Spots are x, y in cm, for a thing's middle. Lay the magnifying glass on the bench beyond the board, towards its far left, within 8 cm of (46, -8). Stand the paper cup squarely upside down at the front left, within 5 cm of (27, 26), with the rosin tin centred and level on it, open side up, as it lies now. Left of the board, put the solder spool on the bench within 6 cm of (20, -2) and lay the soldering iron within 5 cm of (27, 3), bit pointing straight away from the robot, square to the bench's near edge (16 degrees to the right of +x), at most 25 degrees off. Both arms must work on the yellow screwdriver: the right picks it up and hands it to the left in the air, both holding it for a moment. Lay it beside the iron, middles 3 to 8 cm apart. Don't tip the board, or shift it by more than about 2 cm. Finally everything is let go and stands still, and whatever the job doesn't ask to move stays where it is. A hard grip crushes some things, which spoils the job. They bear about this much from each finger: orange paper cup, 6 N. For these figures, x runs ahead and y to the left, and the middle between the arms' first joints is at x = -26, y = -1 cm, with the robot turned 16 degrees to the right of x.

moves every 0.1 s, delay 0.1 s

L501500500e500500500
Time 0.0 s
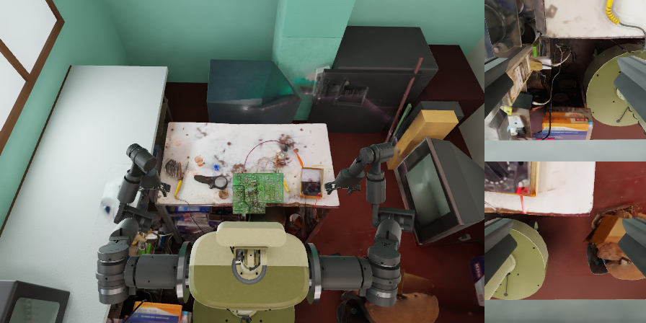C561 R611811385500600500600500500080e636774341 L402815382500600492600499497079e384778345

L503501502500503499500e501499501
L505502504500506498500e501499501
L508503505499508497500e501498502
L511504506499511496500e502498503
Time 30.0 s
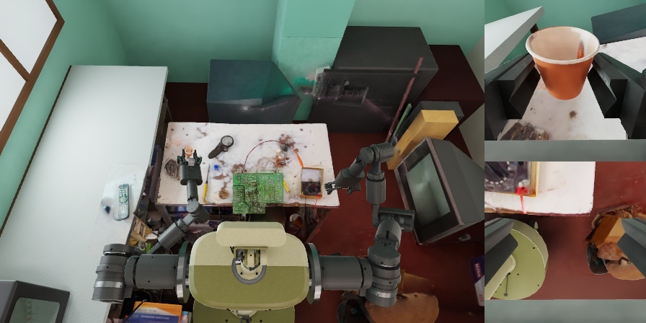C561 R611811385500600500600500500079e636774341 L432811441479525595592537510042e408806304

L469496487500499532500e502504477
L468497485498499535500e503504476
L469497483496498537500e503503474
L472497480495498539500e504502473
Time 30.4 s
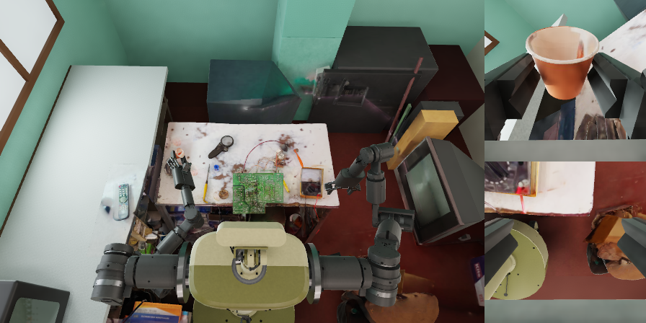C561 R611811385500600500600500500079e636774341 L418809435468513594561579510042e409807295

L476498478493499541500e503501471
L479500477492499542500e503500471
L483502476491499543500e503499471
L487505475489499544500e504498471
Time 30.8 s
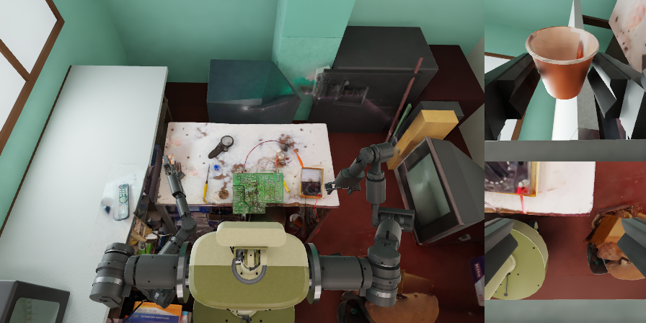C561 R611811385500600500600500500079e636774341 L409808425462500592501600500042e410808283

L491507475488499544500e504497472
L495509476487499543500e504496473
L498511477487499541500e504495474
L501514478487500539500e504495475
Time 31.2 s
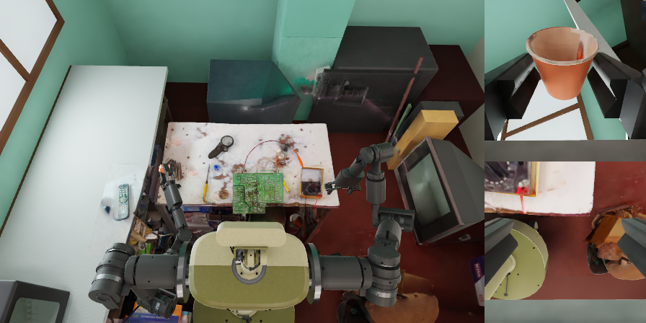C561 R611811385500600500600500500079e636774341 L406811415463493593440578482042e412806271

L502516478487501538500e503494476
L504517479488501535500e502494478
L505517481489501531500e503494481
L505516484490501527500e503494483
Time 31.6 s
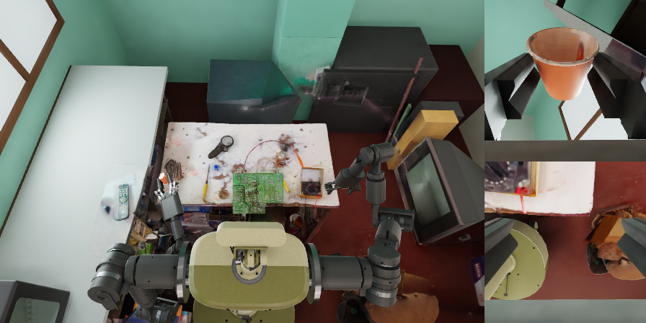C561 R611811385500600500600500500079e636774341 L408818407468491594409532473042e413804262

L504515486491502523500e502495485
L503512488493502518500e501496488
L503510491495501514500e501497492
L502505495497500508500e501498496
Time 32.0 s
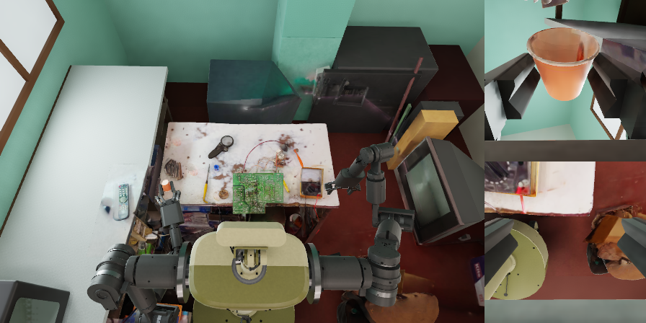C561 R611811385500600500600500500079e636774341 L409823402473492596404502473042e414802257

L501502498e500499498
hold
hold
hold
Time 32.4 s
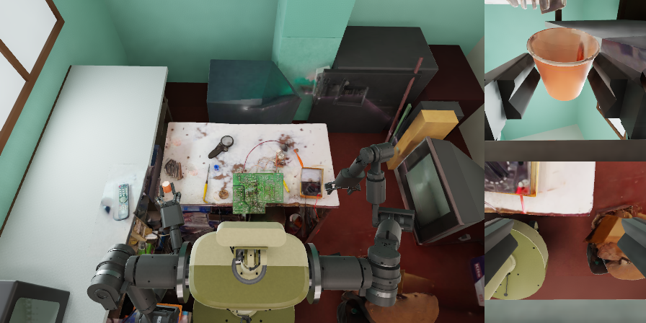C561 R611811385500600500600500500079e636774341 L410824401473493596404500473042e413802257

hold
L500505501
L500512501
L500514500e483505510
L499513500e479505512
L499513501
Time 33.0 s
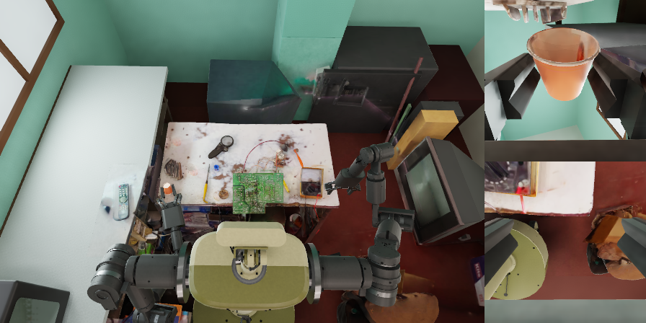C561 R611811385500600500600500500079e636774341 L410830401473494596404500473042e410803260

L500513501
L500507501
L500504501e490502506
L500504500e489502506
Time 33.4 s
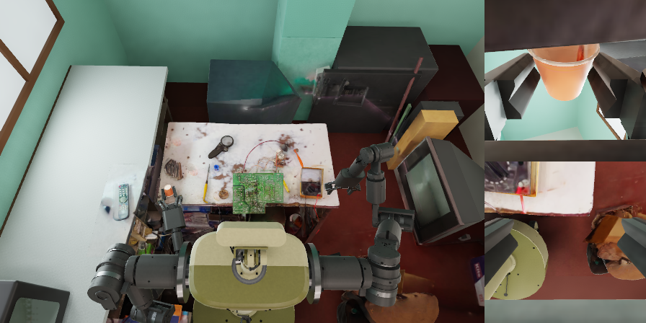C561 R611811385500600500600500500079e636774341 L410833401472493596404500472042e407804263

L500503500500501499514
L500500500500501500514
L500500500500500500511
hold
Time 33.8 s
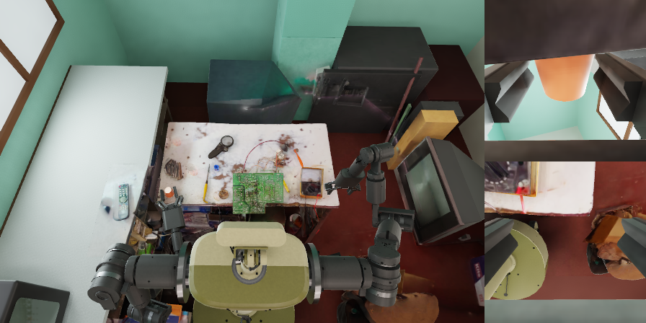C561 R611811385500600500600500500079e636774341 L410834401473494596404500473054e405805264

hold
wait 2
L500485500
L500470500
L500462499500500500520
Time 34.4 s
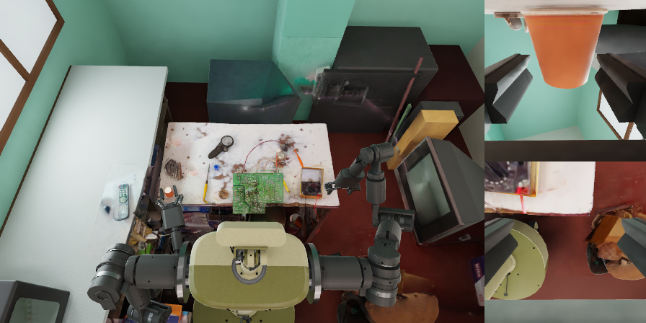C561 R611811385500600500600500500079e636774341 L410827402473493596404500473054e406804261

L500458499500500500520
L500475499500500499515
L500495499
hold
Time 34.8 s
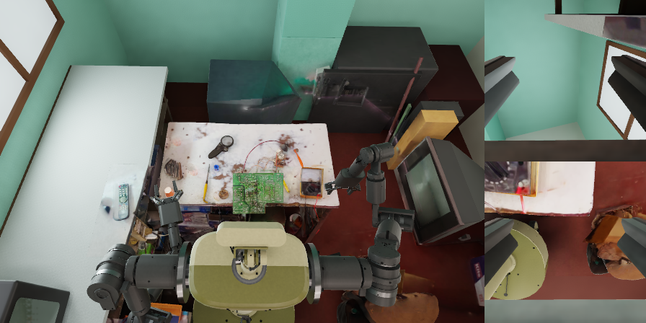C561 R611811385500600500600500500079e636774341 L409816402473493596404500473072e407802256

hold
hold
L501500502e500500501
L506500506500502500500e499501504
L512500512499505501500e499502506
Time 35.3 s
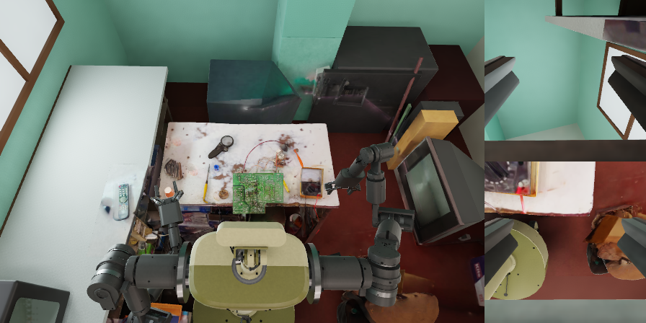C561 R611811385500600500600500500079e636774341 L410817402474493596403500474072e407802257

L518499518498507502500e498504510
L523500523498508502500e498505515
L529499527498510503500e498506519
L534498530498512504500e497506521
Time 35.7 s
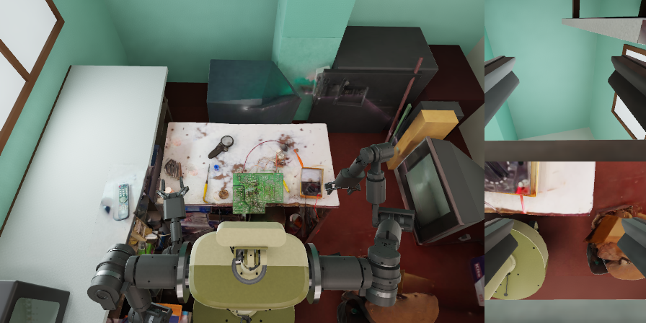C561 R611811385500600500600500500079e636774341 L421817412486496599401496486072e406804263

L537497531498514505500e497506524
L540497532497515506500e496506527
L543497532496515507500e496505530
L544497530496516507500e496504532
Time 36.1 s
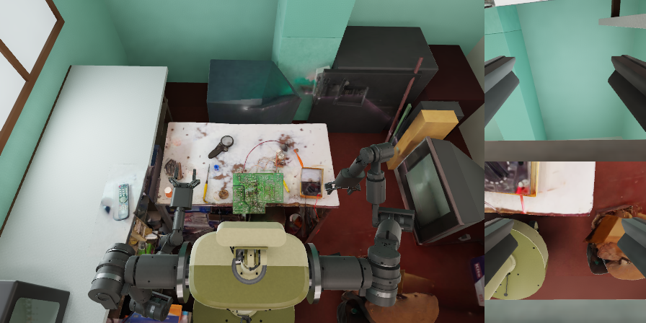C561 R611811385500600500600500500079e636774341 L438816425508501600401487508072e405806273

L544498527496517508500e496503533
L543499525496517510500e496502535
L542499523496517511500e495500537
L539500519496517512500e496499537
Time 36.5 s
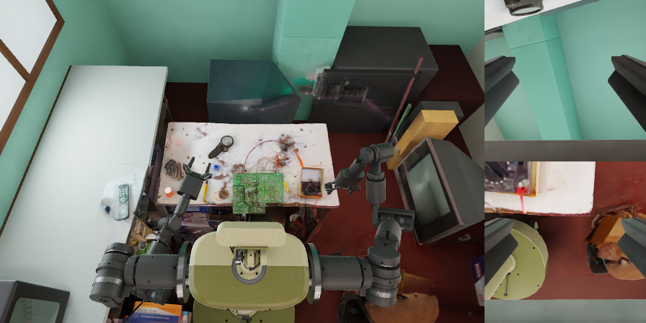C561 R611811385500600500600500500079e636774341 L457817435532510594410474534072e403807288

L534500515495516512500e496497537
L529501513495515513500e496495537
L523502510495515515500e495493538
L519501507494515514500e495491537
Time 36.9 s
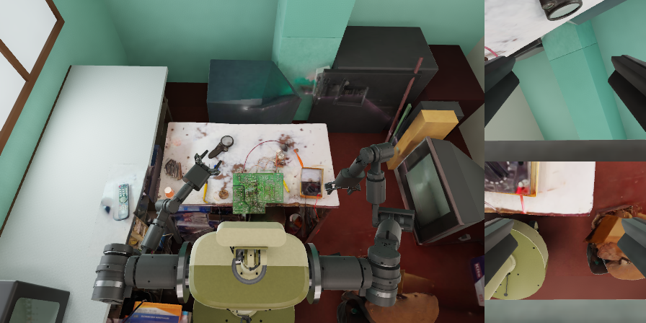C561 R611811385500600500600500500079e636774341 L470818440550525583426463556072e401805303

L513502505495514515500e495490536
L507502502495512515500e495488534
L501502500494511514500e495487532
L497501499494510514500e496486531
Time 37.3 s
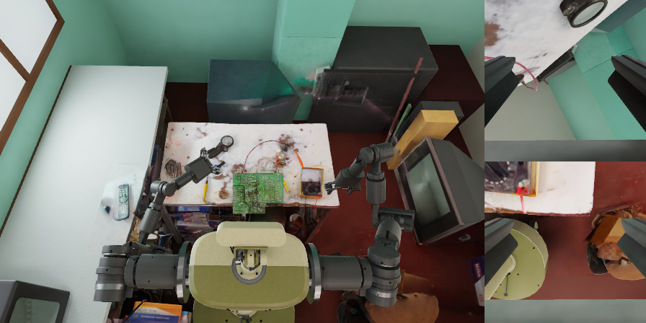C561 R611811385500600500600500500079e636774341 L474820440557544569448454572072e399801317

L493499498495509513500e496486529
L489499497495509513500e496485527
L487498496495508512500e496485525
L486496496495506511500e496486522
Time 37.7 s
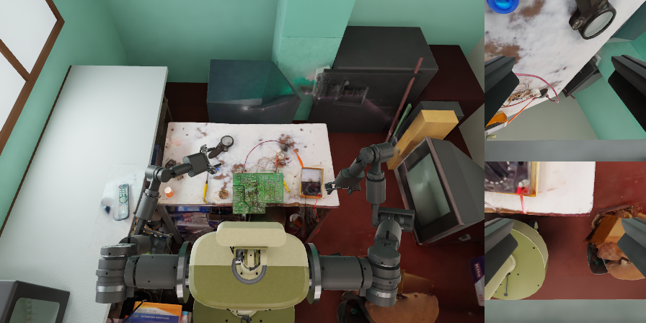C561 R611811385500600500600500500079e636774341 L470820439556560557467452582072e398795329

L486497495495505510500e497487519
L486496496496504508500e497488516
L487496496497503507500e497490513
L489496496498503506500e498492510
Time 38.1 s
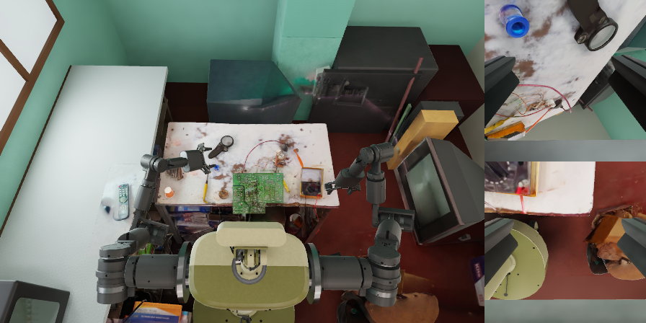C561 R611811385500600500600500500079e636774341 L465819436551570550478454586072e397790336

L492497497498502504500e499494507
L496498499e500496504
Le500499502
hold
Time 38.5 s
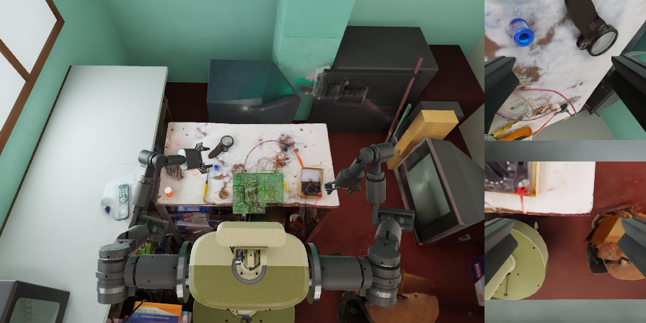C561 R611811385500600500600500500079e636774341 L463818436550572548481455587072e397788339

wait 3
L511507491497504502500e504497505
L536523467489512507500e515488517
L555536439480521515500e527477530
L548537422477525523500e536466537
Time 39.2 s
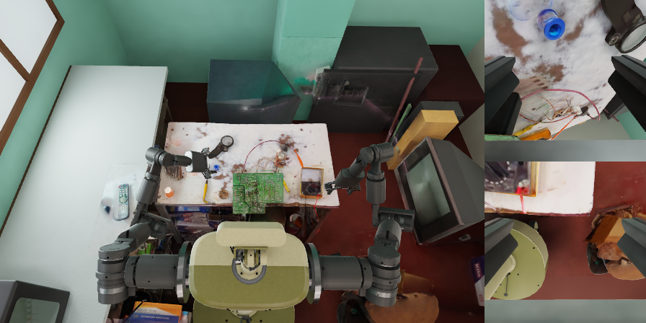C561 R611811385500600500600500500079e636774341 L475828421546585527502469595072e403783344

L523528422479524528500e538462534
L500517439484519527500e533465526
L491505465491512518500e521476516
L495500488497505507500e508491506
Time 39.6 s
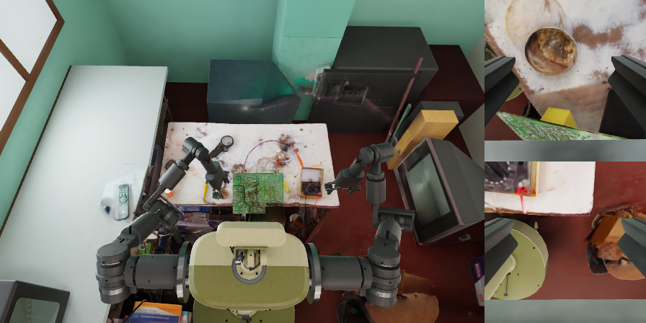C561 R611811385500600500600500500079e636774341 L479836395517598495534499594072e415771355

L499500498
hold
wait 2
L502505501500500500492
L504510502501499501492
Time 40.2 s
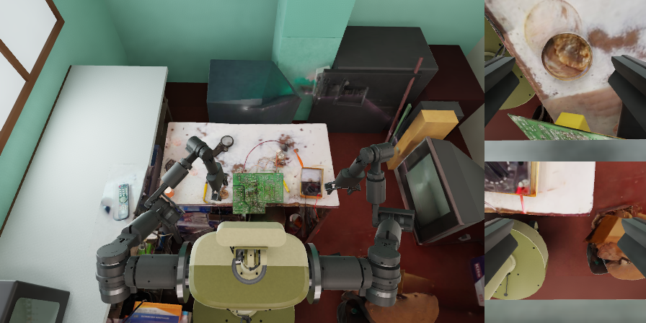C561 R611811385500600500600500500079e636774341 L479836395515599495535500594072e416769356

L503512501501499501493
L501513499e490494505
L500509499e487490508
L499503501
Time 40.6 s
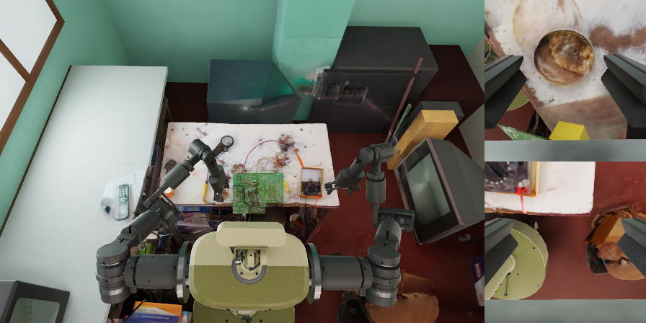C561 R611811385500600500600500500079e636774341 L479842395514599495534500594063e415769357

L500502501
L500502500500500500460
L500501500500500500460
L500500500500500500460
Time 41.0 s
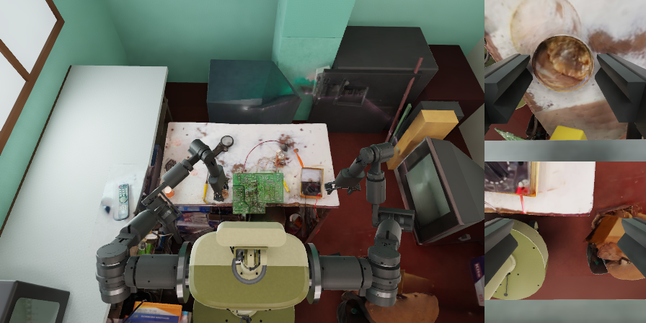C561 R611811385500600500600500500079e636774341 L480842395514599496534499594047e414768357

L500500500500500500460
L500500500500501500460
L500500500500500500460
L500489500
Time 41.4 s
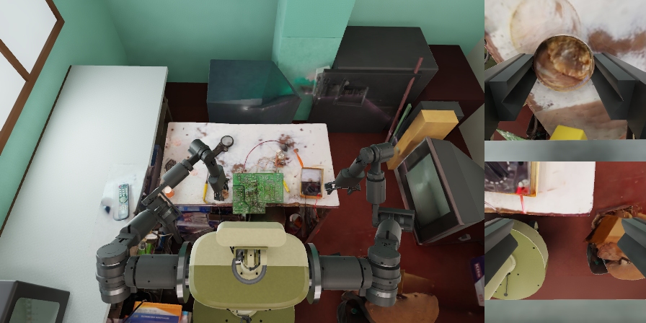C561 R611811385500600500600500500079e636774341 L479842395514599495535499594047e414767358

L500478500
L501473501e495484510
L500473500e495482510
L499484501
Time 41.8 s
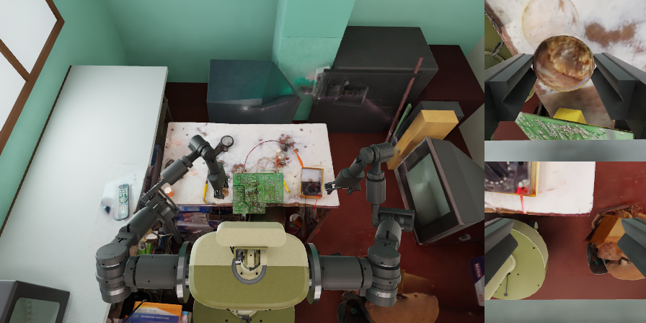C561 R611811385500600500600500500079e636774341 L480832395514599495534500594047e413764360

L500495500
hold
hold
L489500502499496499490e491504498
L460500506497485497490e469516491
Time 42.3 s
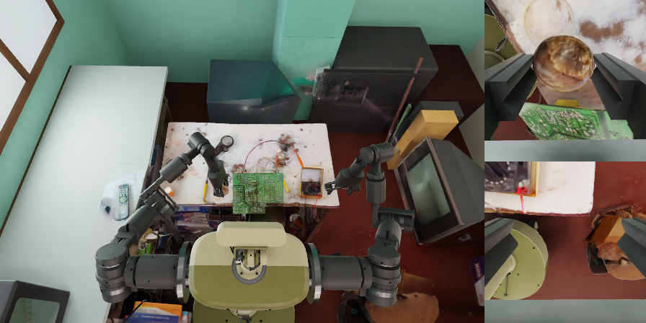C561 R611811385500600500600500500079e636774341 L478830396515599496532499595047e408764359

L423499510496472497490e444526481
L391498509497464499490e430528470
L379494505500463502490e428524463
L389491499502468504490e440515464
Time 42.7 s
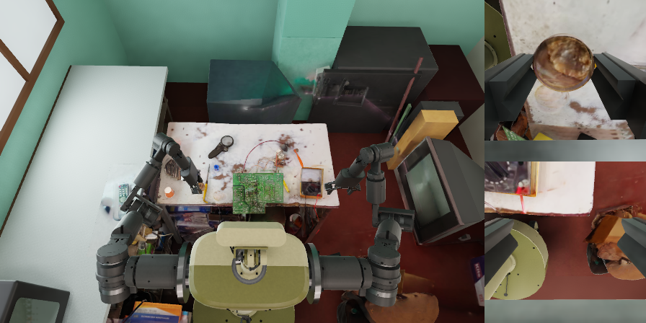C561 R611811385500600500600500500079e636774341 L437828400518598501484502599047e388772351

L426492496502479503490e462507475
L471497497501492502490e485502490
L495500499
hold
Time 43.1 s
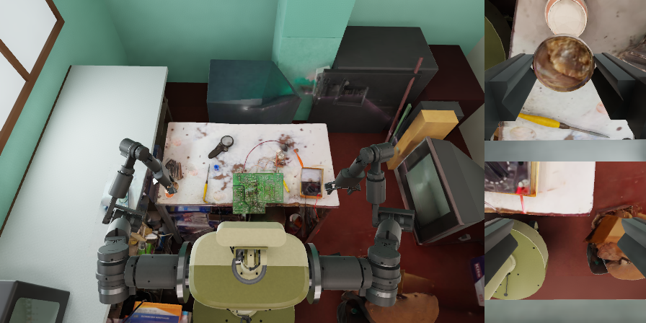C561 R611811385500600500600500500079e636774341 L419826399514599505466500594047e375775344

hold
hold
L494501499
L488503497
L486504497
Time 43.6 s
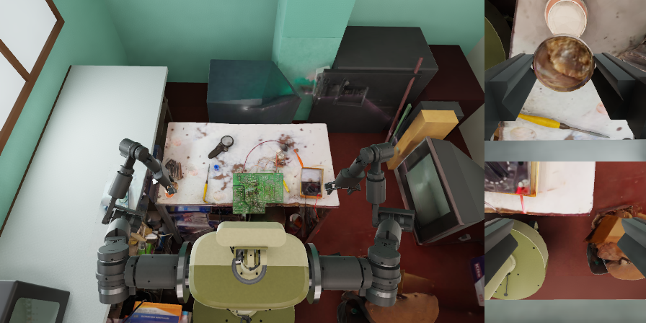C561 R611811385500600500600500500079e636774341 L417827399514599506466499594047e373775343

L487504497
L486504497
L487504497
L493505499
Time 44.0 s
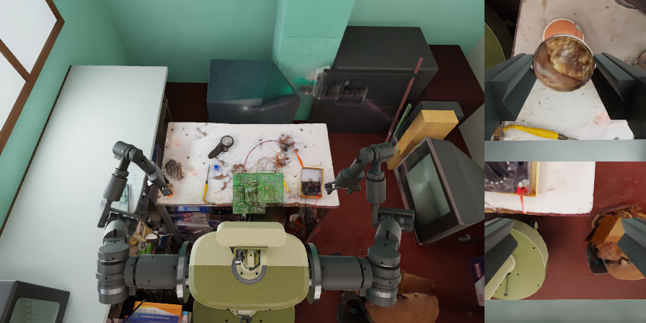C561 R611811385500600500600500500079e636774341 L411828397514599506466499594047e370775340

L498506500
L500505500
L500504499
L500502500499500499519
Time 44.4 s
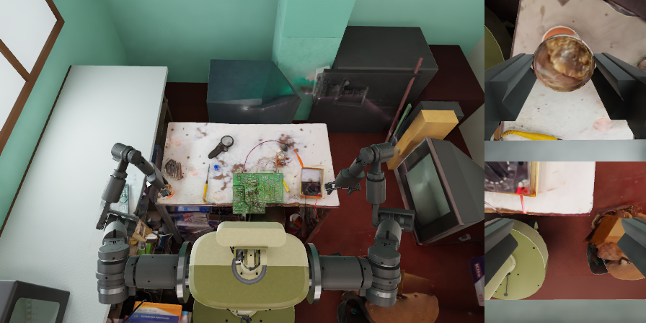C561 R611811385500600500600500500079e636774341 L411830397514599506466499594047e369776339

L500500500499500499519
L500500500500500500518
L500500500500500500508
hold
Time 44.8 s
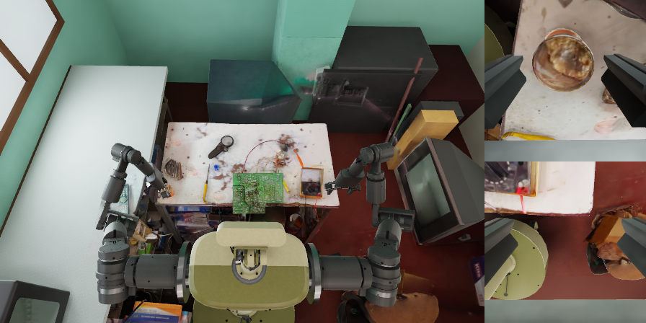C561 R611811385500600500600500500079e636774341 L410831397515599505466500594064e369776339

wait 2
L500491500
L500483500
L500474501501500500490
L500469500501500500490
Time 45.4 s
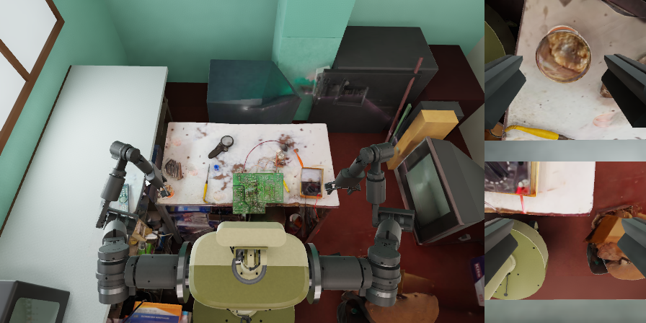C561 R611811385500600500600500500079e636774341 L411825397515599505466500594062e369774341

L500481500500500500492
L500494501
hold
hold
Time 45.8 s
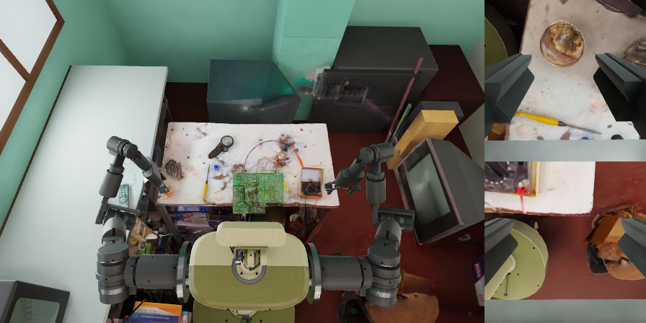C561 R611811385500600500600500500079e636774341 L411819398515599506466500594052e370771343

hold
L507502505500499499500e503499503
L526507517500496497500e511498510
L550512533501492494500e522495518
L569515544502490493500e532491524
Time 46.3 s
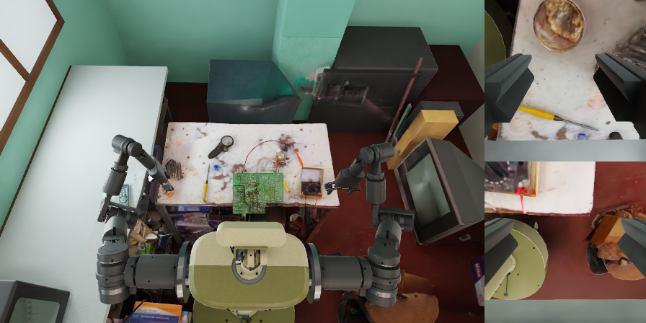C561 R611811385500600500600500500079e636774341 L422822404519598506460502592052e375770347

L579516548503488493500e538487528
L581515548504487494500e541483527
L575514544504488495500e542481525
L564510538505490497500e539481520
